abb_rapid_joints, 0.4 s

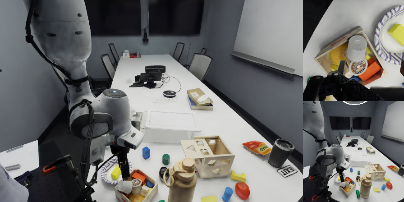R joints -18 21 1 -157 -1 178 7, 350 -104 141, -2 1 -100, 41 91 0, 88. Camera 153 -473 664, 62 64 -46, 71 -70 0
MoveAbsJ [-18.4,21.3,1.3,-157.5,-1.0,178.3,6.7], vmax, fine, tool0;
g_MoveTo 87.8;

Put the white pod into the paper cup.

MoveAbsJ [-19.5,25.7,-0.5,-158.3,-1.7,184.6,8.3], vmax, fine, tool0;
